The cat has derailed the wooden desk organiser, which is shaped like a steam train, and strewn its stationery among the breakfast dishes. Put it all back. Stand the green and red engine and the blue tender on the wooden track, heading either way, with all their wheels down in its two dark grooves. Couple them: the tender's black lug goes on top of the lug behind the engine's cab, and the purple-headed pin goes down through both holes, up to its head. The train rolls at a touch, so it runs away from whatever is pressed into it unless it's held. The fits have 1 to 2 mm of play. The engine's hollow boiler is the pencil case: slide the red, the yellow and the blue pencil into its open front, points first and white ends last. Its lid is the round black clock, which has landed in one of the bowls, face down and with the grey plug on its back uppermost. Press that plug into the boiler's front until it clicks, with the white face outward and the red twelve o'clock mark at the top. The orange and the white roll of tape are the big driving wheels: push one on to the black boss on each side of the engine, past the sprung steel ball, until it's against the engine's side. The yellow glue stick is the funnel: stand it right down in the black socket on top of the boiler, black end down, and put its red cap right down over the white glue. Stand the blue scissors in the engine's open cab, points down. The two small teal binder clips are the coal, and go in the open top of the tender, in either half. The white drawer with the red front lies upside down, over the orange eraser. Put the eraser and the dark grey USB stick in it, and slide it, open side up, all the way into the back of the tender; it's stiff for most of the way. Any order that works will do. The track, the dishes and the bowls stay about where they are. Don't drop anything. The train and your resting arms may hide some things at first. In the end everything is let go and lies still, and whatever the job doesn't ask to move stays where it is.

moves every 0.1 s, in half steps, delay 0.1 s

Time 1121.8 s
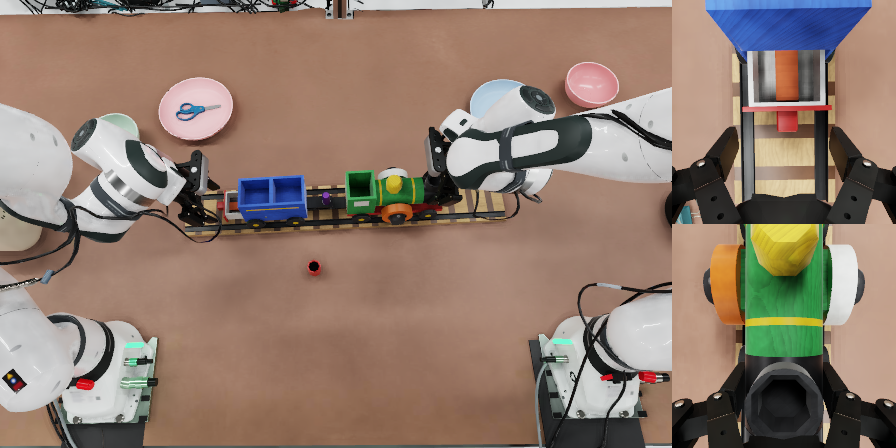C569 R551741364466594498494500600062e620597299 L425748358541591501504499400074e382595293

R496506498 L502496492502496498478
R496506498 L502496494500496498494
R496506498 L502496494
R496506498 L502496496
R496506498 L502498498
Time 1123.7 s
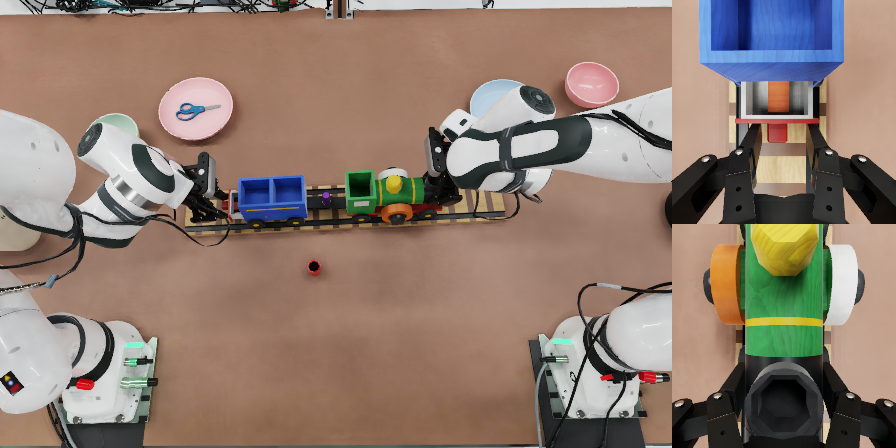C569 R551741364466594498494500600062e620597299 L431746357543590503506500400043e383594291

R496506498 L550516514
R496506498 L544520514
R496506498 L532522514
R496506498 L524524514
R496506498 L518522512
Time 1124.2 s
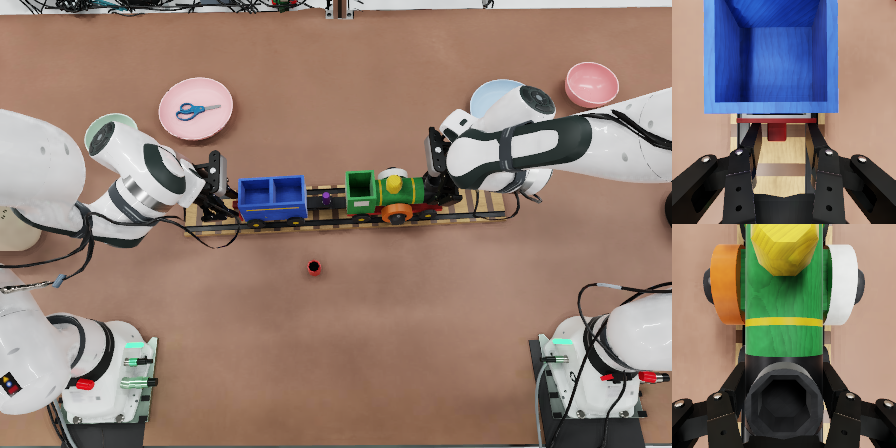C569 R551741364466594498494500600062e620597299 L437745357544590503505501400043e384595291

R496506498 L514522512
R496506498 L506524510
R496506498 L500524510
R496506498 L500524510
R496506498 L500522508
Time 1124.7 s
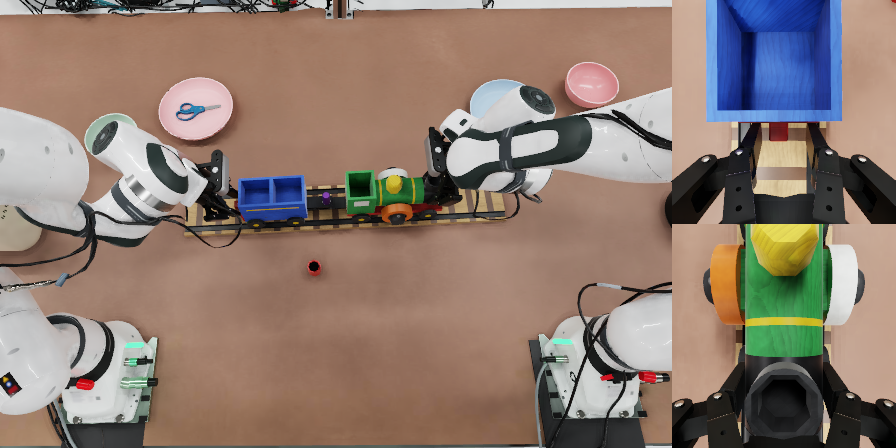C569 R551741364466594498494500600062e620597299 L438745357544590503506501400043e385595291

R496506498 L500520508
R496506498 L500518508
R496506498 L500518508
R496506498 L500518508
R496506498 L500516506
R496506498 L500514506
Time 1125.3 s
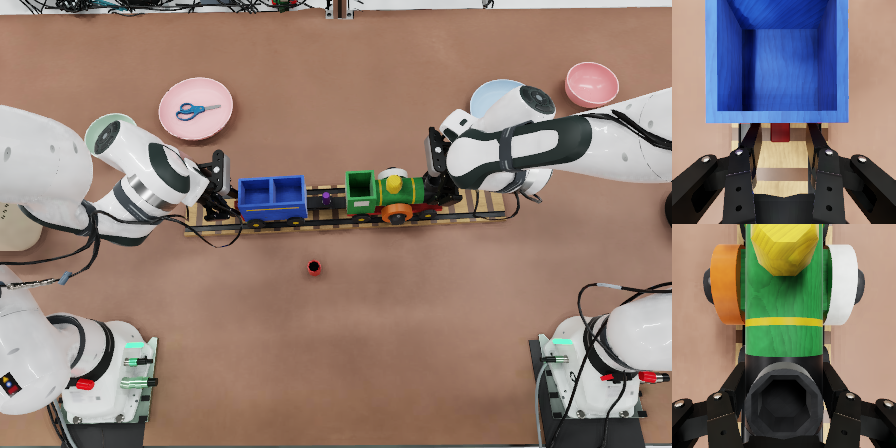C569 R551741364466594498494500600062e620597299 L438746358543590503506500400043e386595292

R496506498 L500508504
R496506498
R496506498
R496506498 L500494498
R496506498 L500494498
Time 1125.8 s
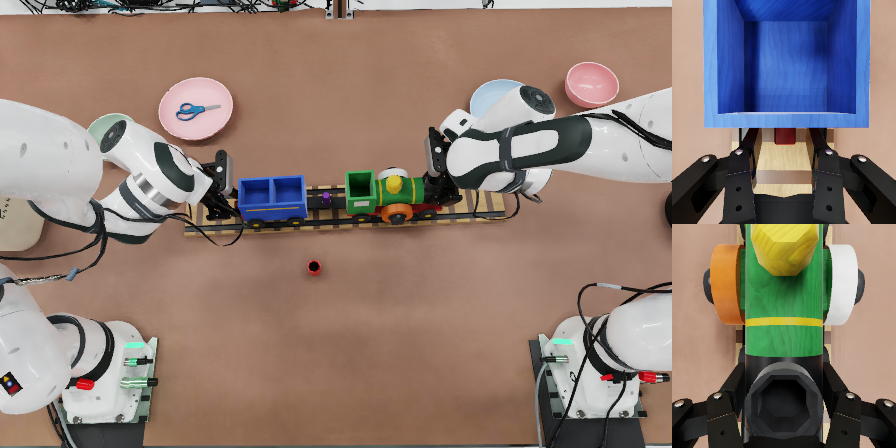C569 R551741364466594498494500600062e620597299 L438749359541591502506499400043e388596294

R496506498 L500494496
R496506498 L500494496
R496506498 L500494496
R496506498 L500494496
R496506498 L500494496
R496506498 L500494496
R496506498500500500522 L500494496
R496506498500500500522 L500494496
R496506498500500500522 L500494496
R496504502502500500517 L500494496
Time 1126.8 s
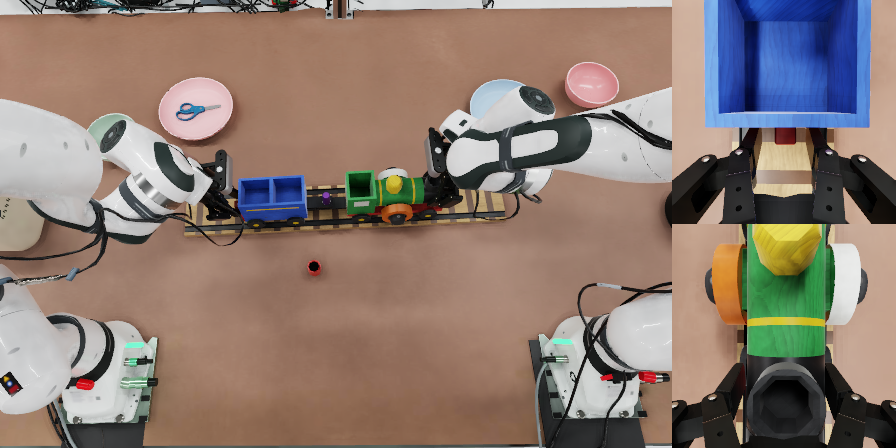C569 R551742363466594497494501600073e620597299 L438749359542591502506499400043e388596294

R496496506504500500505 L500494496
R496496506 L500496496
R496496506 L500498496
R496496506 L500498498
R496496506
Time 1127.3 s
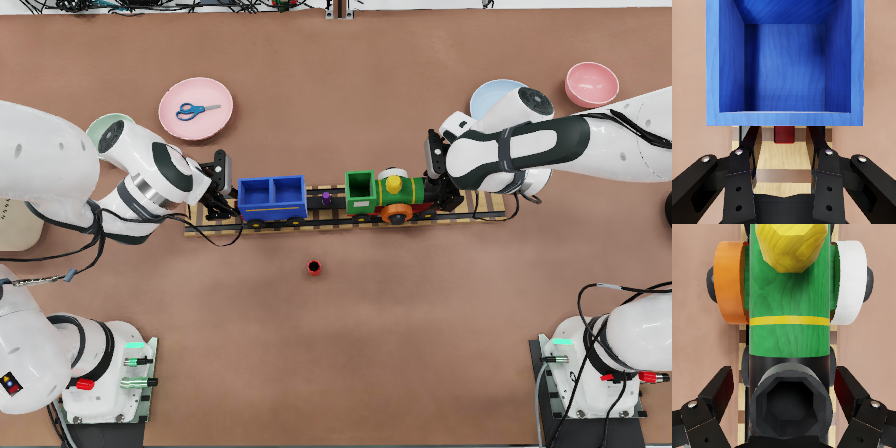C569 R551742363466594496494501600084e620598299 L438748358542591502506500400043e388596294

R496496506
R498496506
R498496504
R504484504 L496488500
R510472502 L490474500
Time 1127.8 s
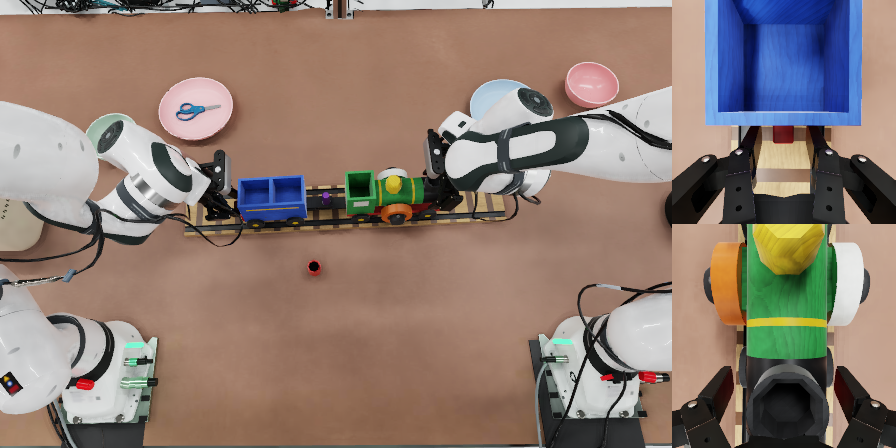C569 R550742363466594498494500600084e619598299 L438748358542591502507499400043e387596293

R520444504 L476450502
R532418506500502498500 L464430504
R562386517498504494500 L442406521
R590362525498506490500 L428390537500498502500
R630364537498510486460 L411374555500498510500
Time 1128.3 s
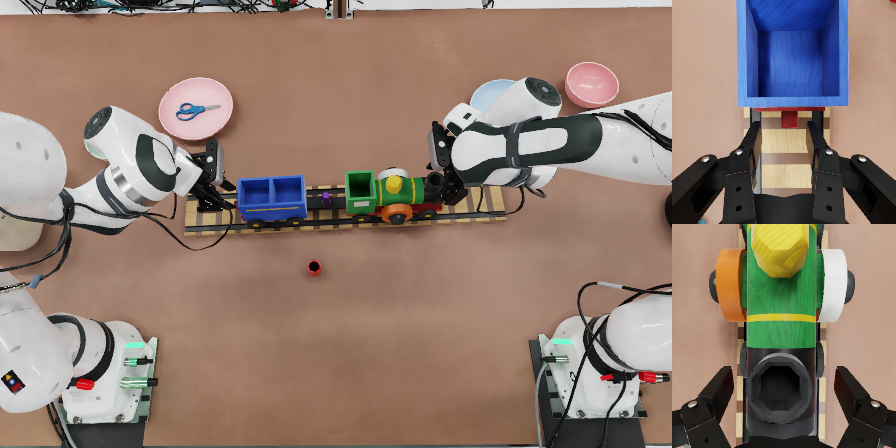C569 R553735365467594497494501600084e621596293 L434738361541591502505499400043e379593287

R656376544500512482460 L403364567500498518500
R676404548498512482460 L401364573500496530500
R684428548498512482475 L407366581500496536500
R684452548496512482490 L423386577500496538500
R682466550496510484500 L437406573500498538500
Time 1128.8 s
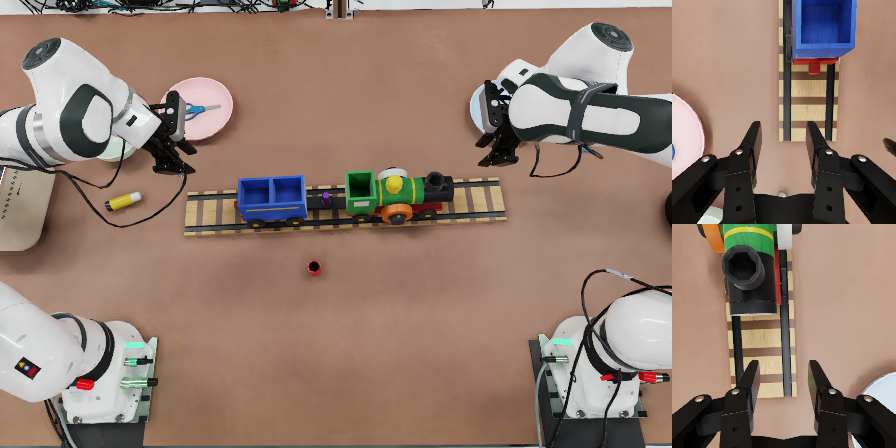C569 R580718376475597500500500600044e626593278 L417713371530595501505500400043e364592272

R680478550496508484500 L453440560498498532500
R679486552496506486500 L466464548498498526500
R677498554494506486500 L478488536498498518500
R673512556494506488500 L486504528498498514500
R671528560494506488500 L490512524498498512500
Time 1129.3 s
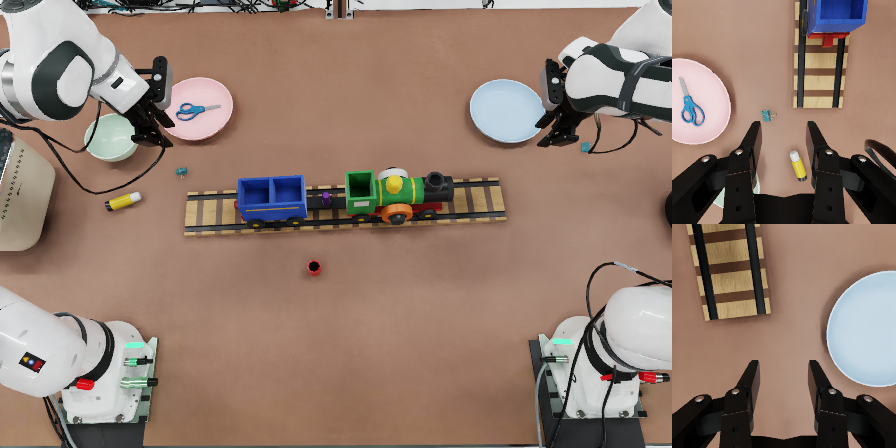C569 R614716386485599502507499600044e630593281 L410700378518598501505500400043e364592269

R669542560494506488500 L492514524498498510500
R663560564494508486500 L492512524500498510500
R659574564496508486500 L492512526500498510500
R639596559496506488500 L496512524498498508500
R625612553498506488500 L498512520498500506500
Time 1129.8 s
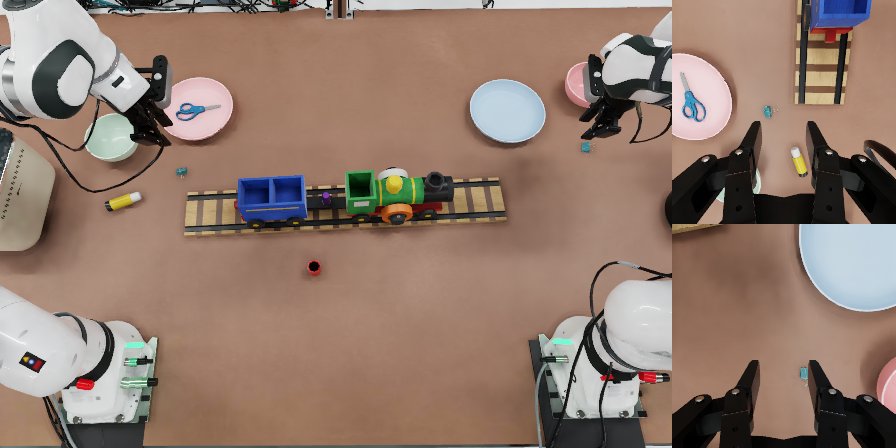C569 R644726396493600501512500599044e636596296 L409700378515599502506501400043e365592270

R598614541498506490500 L500512514
R574608533498506490500 L500508506
R550578522498504492500
R536548518498504494500 L500496496
R524516512 L498492494
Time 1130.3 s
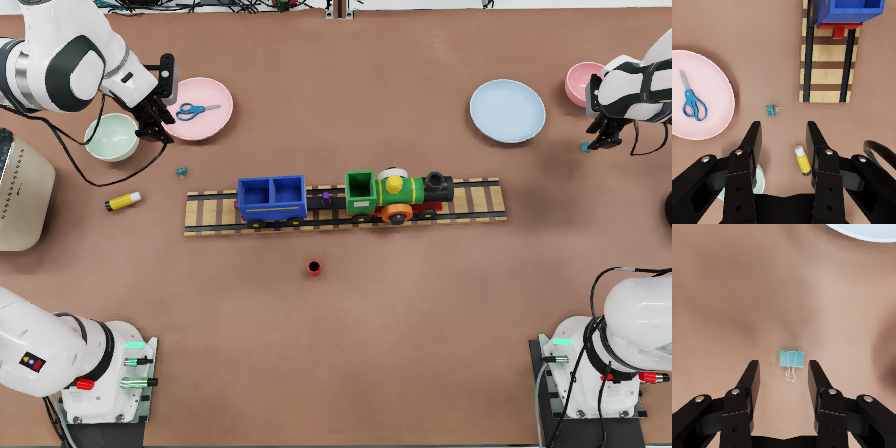C569 R658747402498600500514500599044e644603314 L409703381513599500506499400043e367592274

R520494510 L498492494
R518482506 L498494494
R518480502 L498494494
R518482500 L498494492
R516484498 L498494492
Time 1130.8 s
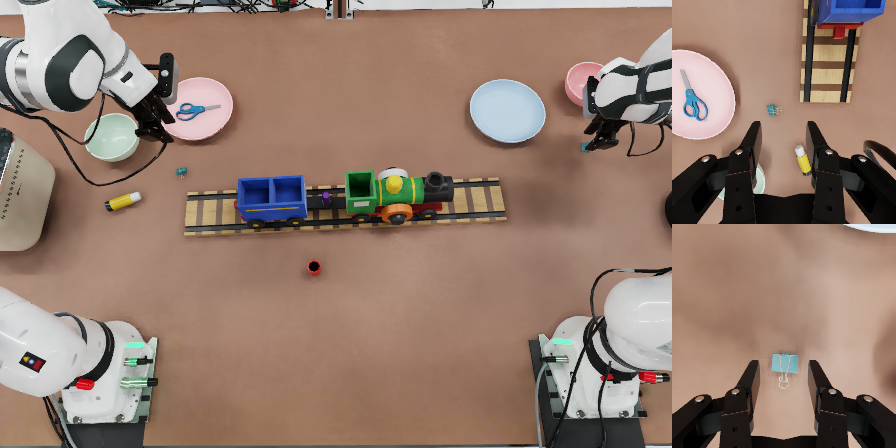C569 R659751404499600500515500599044e645605318 L409703381513599500506499400043e367592274

R514484498 L500494494
R510486494 L498496494
R506488492 L498500494
R502490492 L498502494
R500494494 L498504496
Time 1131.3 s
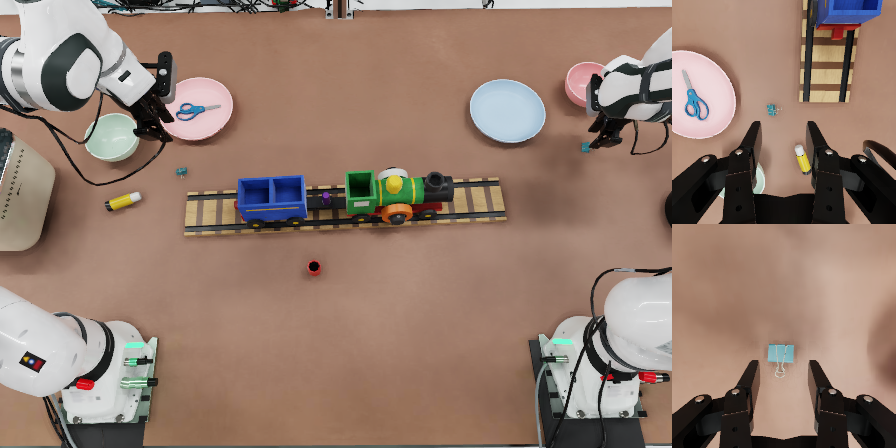C569 R661750404500600500516500599044e645605317 L409701381513599501506500400043e367592273

R498498494 L500504498
R496502496
R496502496
R496504498
R496504498
R496502498
R496502498
hold
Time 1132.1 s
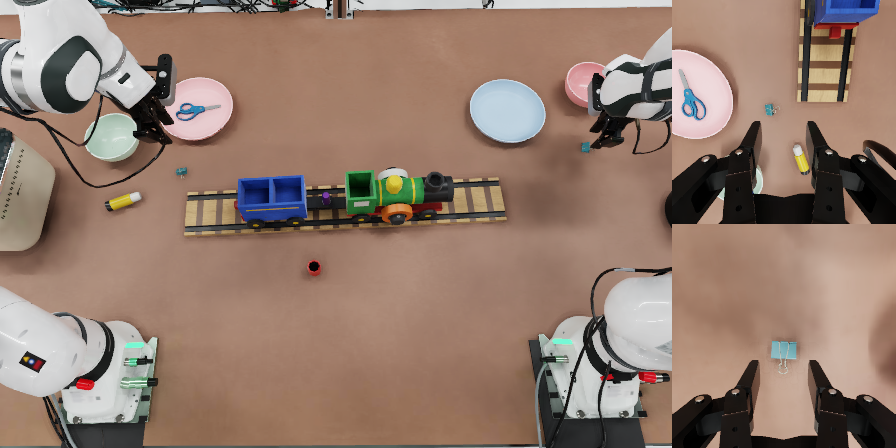C569 R661749403500600499516501599044e645605317 L409702380513599500506499400043e366592272

hold
hold
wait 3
R502510502
R504520504
R504532504
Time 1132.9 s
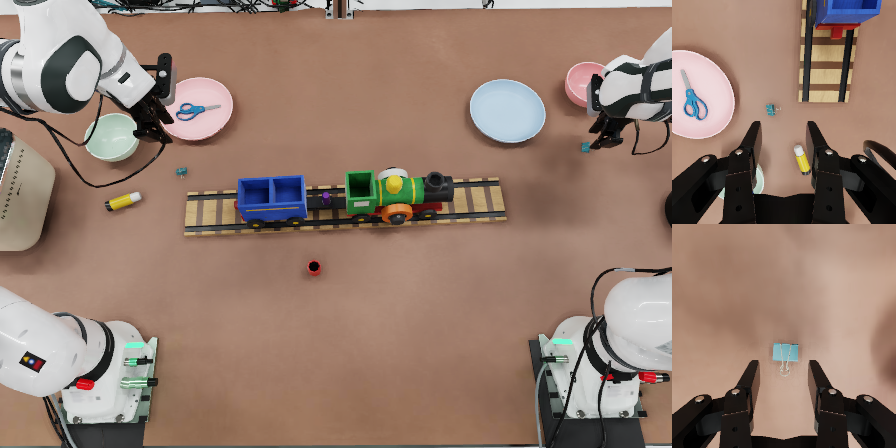C569 R660749403500600499516501599044e645605317 L409702381513599501506500400043e366592272

R504544506
R504552508
R504554510
R506548510
R506540510
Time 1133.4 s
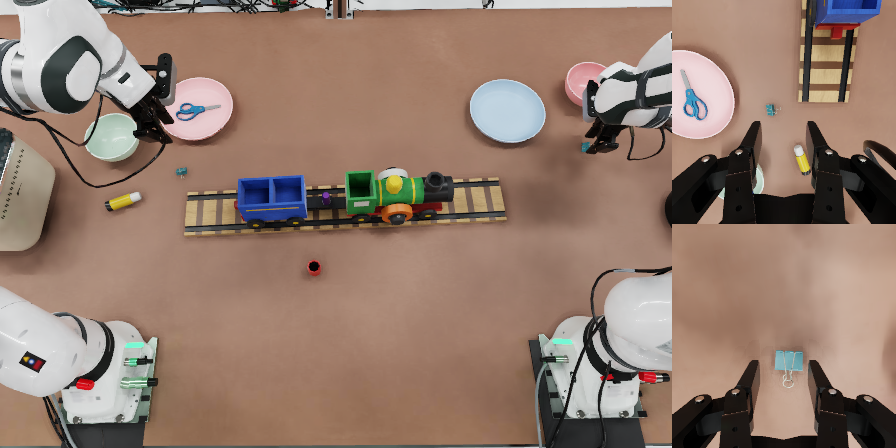C569 R660754402500600499516501599044e646606319 L409702380513599501506500400043e366592272

R508530512
R508524514
R508518514
R508516514
R508516514
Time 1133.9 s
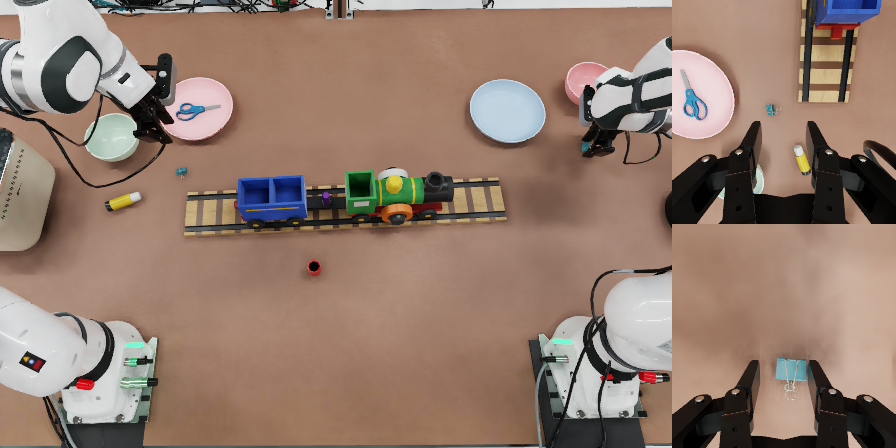C569 R660757402500600499516501599044e646608321 L409702380513599501506500400043e366592272

R508516514
R508516514
R508514512
R508510512
R506506508
R504502506
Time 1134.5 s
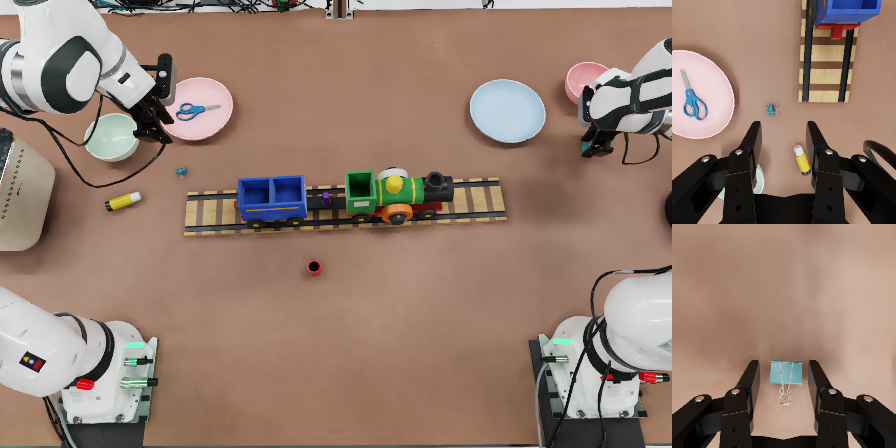C569 R661759403500600499516501599044e647609323 L409702380513599501506500400043e366592272

hold
R498496500
R498496496
R498496496
R498496496
R498496496
R498496496
R498496496
R498496496
R498498496500498500460
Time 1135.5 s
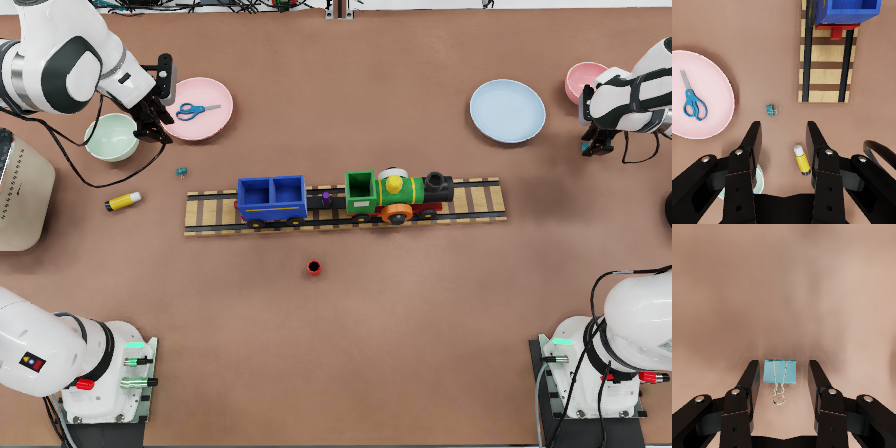C569 R661759404500600500516500599044e647610323 L409702380513599501506500400043e366592272

R498498496500498500460
R498496496500498500460
R498500494500498500472
R500500494500500500474
R500500494500500500474
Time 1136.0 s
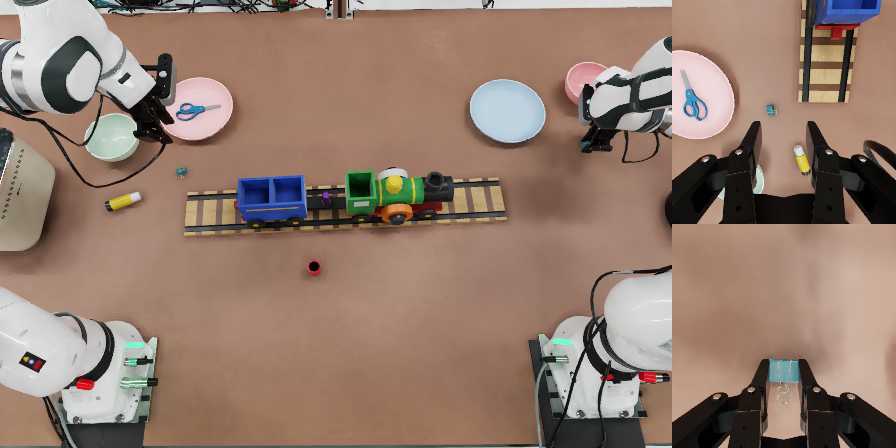C569 R661759404500600500516500599026e647609323 L409702380513599501506500400043e366592272

R500500494500500500474
R500500494
R500500496
hold
hold
hold
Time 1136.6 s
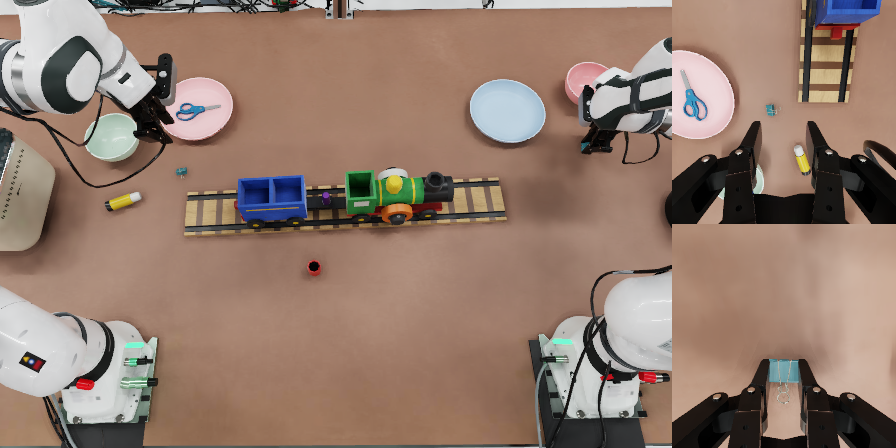C569 R661759404500600500516500599026e647609323 L409702380513599501506500400043e366592272

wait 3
R500486502
R500470502
R494440500502496500490
R486414496500494500490
R454386484498484500490
R422368475498476502490
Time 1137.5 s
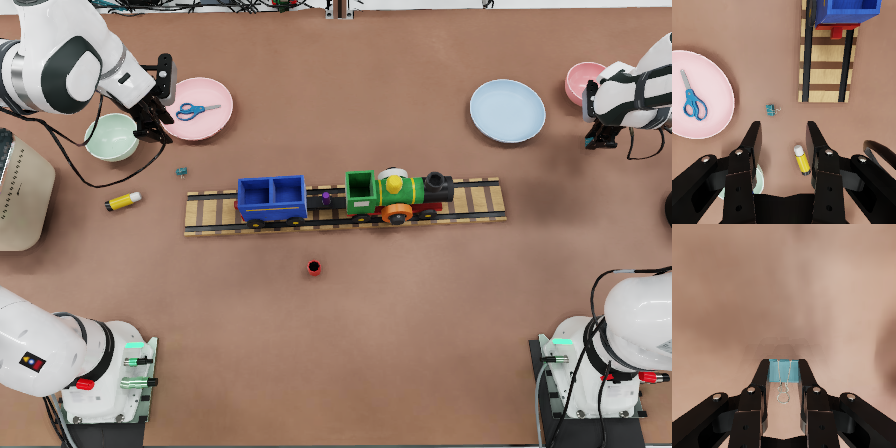C569 R661753404501600501513499599026e645606319 L409702380513599501506500400043e366592272

R386366467498468502490
R364370459498464502490
R350386455498462504490
R344398452498462504490
R340414452498462504490
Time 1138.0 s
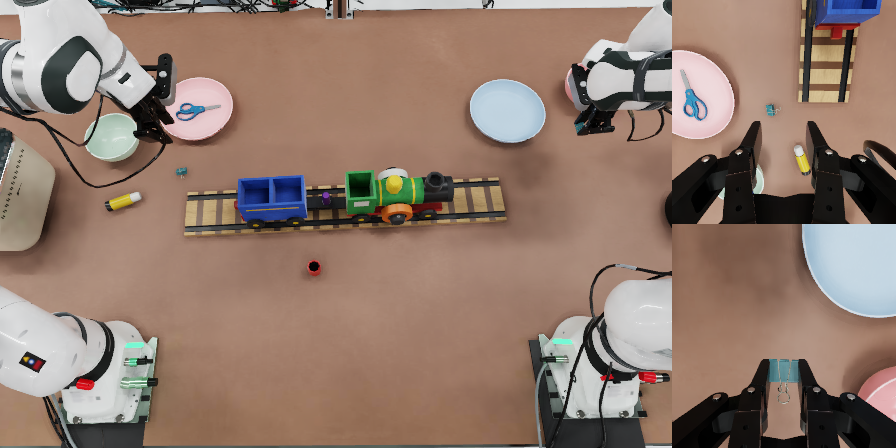C569 R641730400502600501491499600026e637597302 L409702380513599501506500400043e366592273

R340424452498460504490
R336434454496460504490
R334438454496460504490
R332444456496460504490
R330448458496460504490
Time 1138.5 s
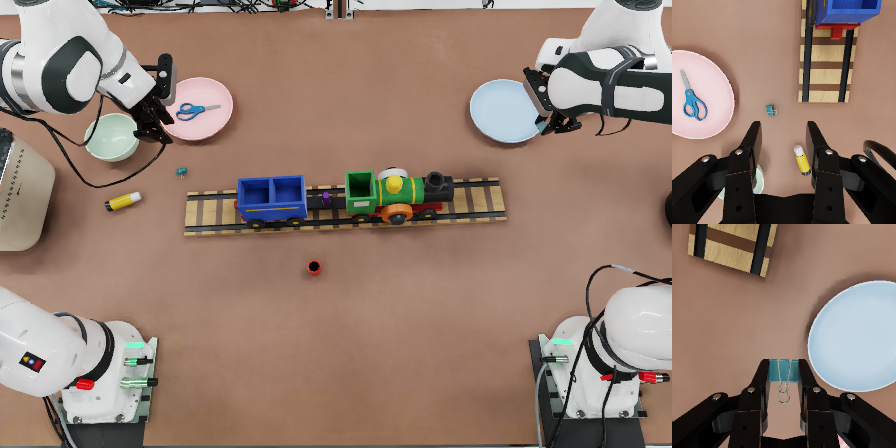C569 R611718392502600501465499594026e629594288 L409702380513599501506500400043e366592273

R334454460496462506490
R336456466496464506490
R346460470496466506490
R352464475494468506490
R360470477494470506490
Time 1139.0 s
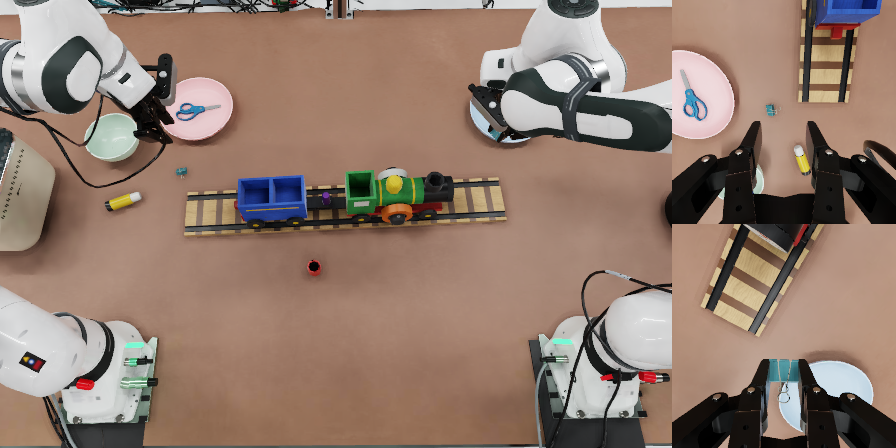C569 R585713385502600503445499583026e626593284 L409702380513599501506500400043e366592273

R364474479492470506490
R370482483492472504490
R372486485490474504490
R376490489492474504490
R378492491492474502490
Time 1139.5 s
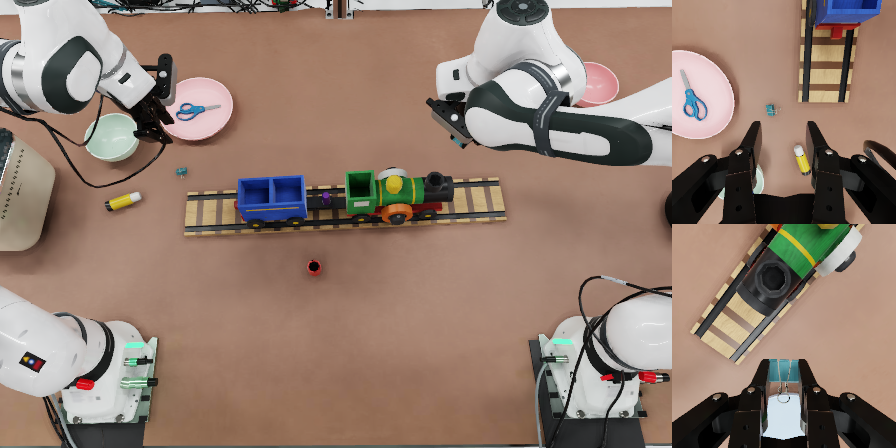C569 R563708379501600504430498572026e623594284 L409702380513599501506500400043e366592273

R380492491492474502490
R380494491492474500490
R378494491492476500490
R376494491492476500490
R380496491492478502490
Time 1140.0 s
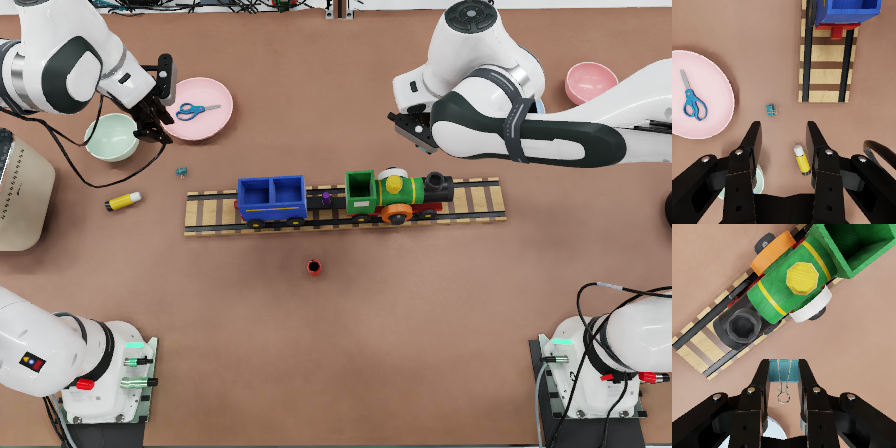C569 R542707374501600503418499557026e620596291 L409702380513599501506500400043e366592273

R386496493494480502490
R392498493494482500490
R398498493494484500490
R398498491494486500490
R398498493492486500490
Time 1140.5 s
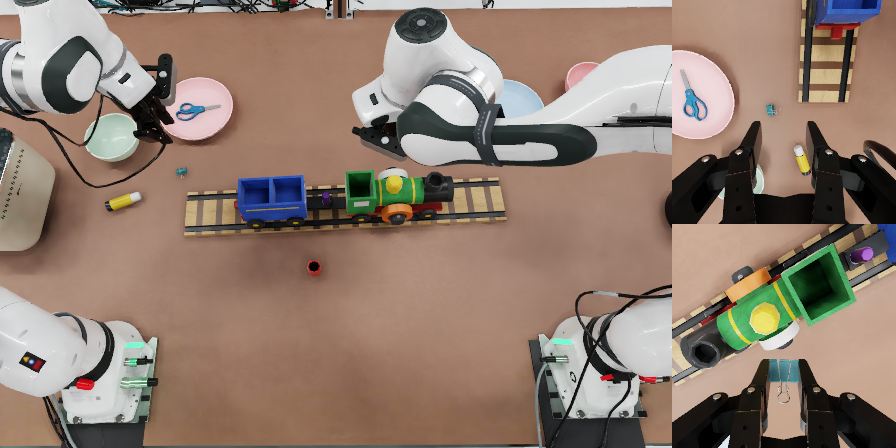C569 R526707370500600503410499543026e615599300 L409702380513599501506500400043e366592273

R400498493492486500490
R398500493492484500490
R398502493494484502490
R398504493494484502490
R402504493494486502490
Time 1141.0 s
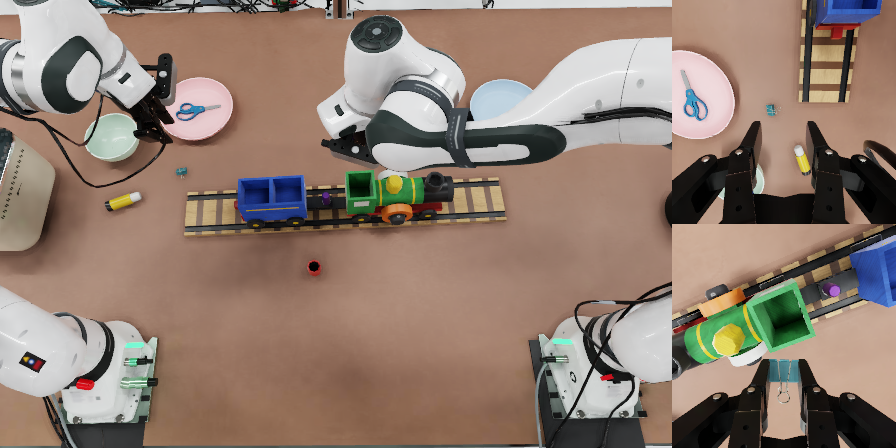C569 R511708367500600503405499531026e609603307 L409702381513599501506500400043e366592273

R406504493492486500490
R412504495492486500490
R416504495492486500490
R418506497492486500490
R422506497492486500490
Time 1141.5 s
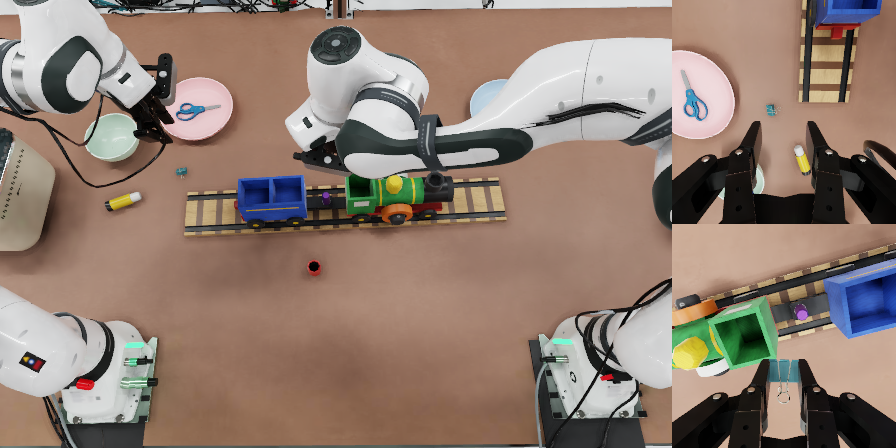C569 R498709364500600503402500522026e603609313 L409702381513599501506500400043e366592273

R424508499494486502490e450552536
R428508499494488502490
R434508501494488500490
R440508503494488500490
R442510505494488500490
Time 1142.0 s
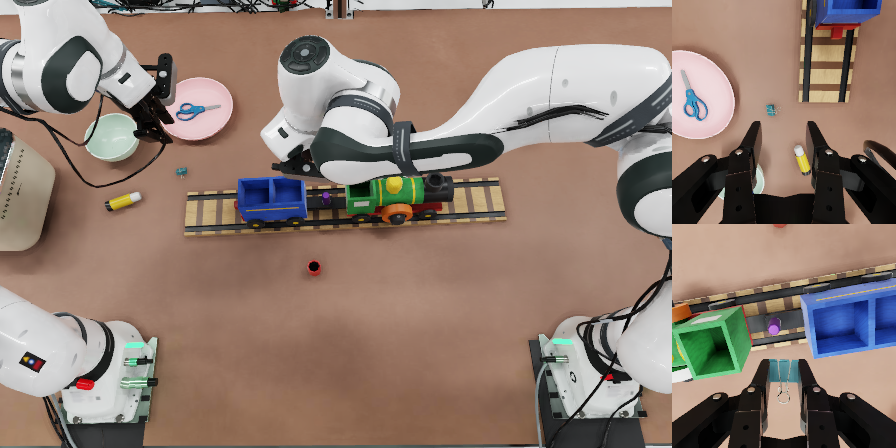C569 R486711361500600502401499511026e595615316 L409702381513599501506500400043e366592273

R444512505494488500490
R446514507494490498490
R448514505494490498490
R450516508496490500490
R452516508496490500490
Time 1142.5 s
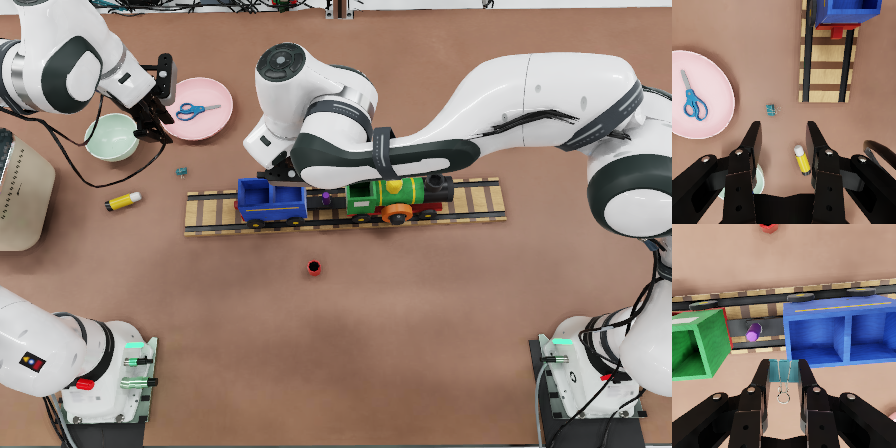C569 R479713359500600502400500503026e590621318 L409702381513599501506500400043e366592273

R458518508496492500490
R460520508494492500490
R464524510494494498490
R468528510494494498490
R474534512496496498490
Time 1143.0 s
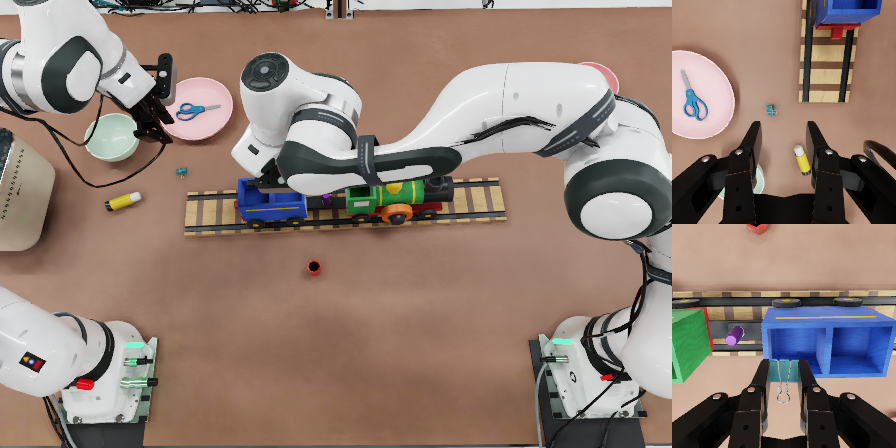C569 R472717358500600502400500495026e585626319 L409702381513599501506500400043e366592273

R480536512
R486538514
R488538514
R486532516
R484528516496502504490
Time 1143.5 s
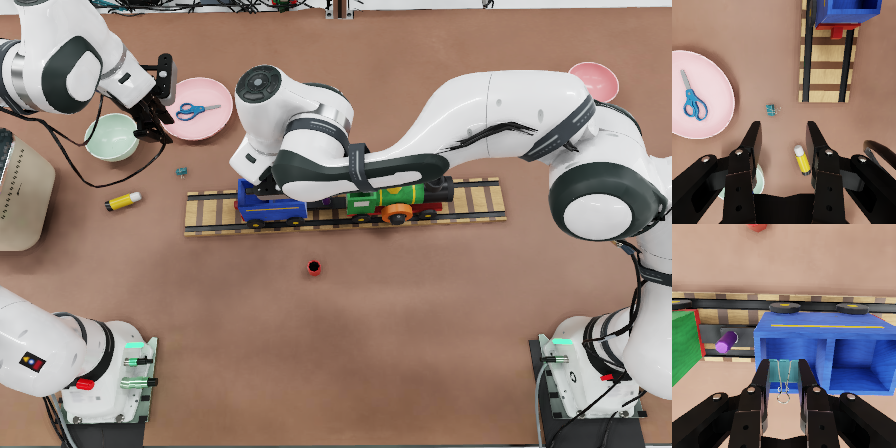C569 R471723357502600502400502493026e582630320 L409702381513599501506500400043e366592273

R484518514496502504490
R486512514
R486506514
R488504514
R488504514
